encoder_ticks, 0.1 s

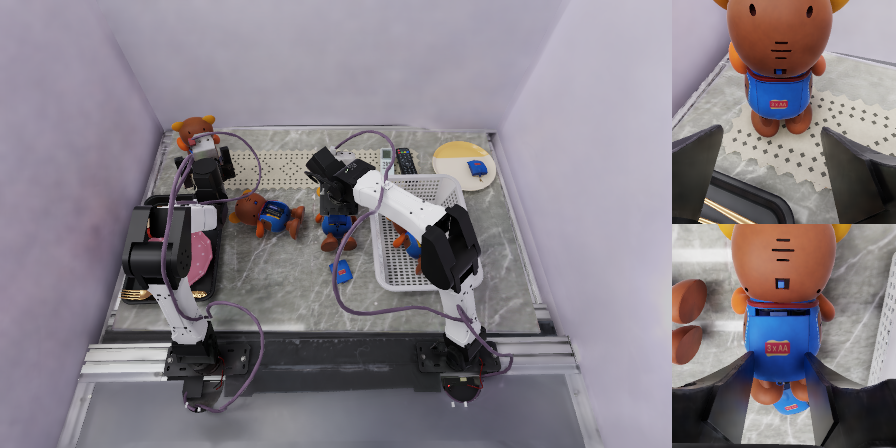R joints 42 118 103 -53 17 39, 361 -13 112, 48 3 -88, 1 -100 -3, 44. L joints -2 108 53 46 -25 0, 514 362 128, 91 39 -15, 38 -92 -7, 86. Camera -171 12 948, 51 -2 -86, -2 -100 2
2528,3389,3223,1447,2245,2490,44,2023,3280,2651,2573,1769,2054,86

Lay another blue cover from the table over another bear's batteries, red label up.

2527,3386,3224,1445,2240,2490,58,2023,3280,2651,2573,1769,2054,86
